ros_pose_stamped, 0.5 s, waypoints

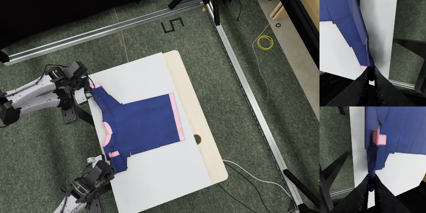R 143 -172 66, 34 12 -93, 93 5 35, 12. L 149 273 58, 29 -10 -95, -95 4 -30, 11. Camera 383 -209 1218, 8 23 -97, 94 -33 0
right_pose: {position: {x: 0.1435, y: -0.1725, z: 0.0658}, orientation: {x: 0.669, y: 0.720, z: 0.165, w: 0.085}}
right_gripper: {position: 0.0116}
left_pose: {position: {x: 0.1494, y: 0.2735, z: 0.0583}, orientation: {x: -0.678, y: 0.719, z: -0.140, w: 0.071}}
left_gripper: {position: 0.0115}

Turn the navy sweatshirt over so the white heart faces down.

right_pose: {position: {x: 0.1429, y: -0.1728, z: 0.0654}, orientation: {x: 0.669, y: 0.720, z: 0.164, w: 0.084}}
right_gripper: {position: 0.0303}
left_pose: {position: {x: 0.1491, y: 0.2734, z: 0.0582}, orientation: {x: -0.678, y: 0.719, z: -0.140, w: 0.070}}
left_gripper: {position: 0.0299}
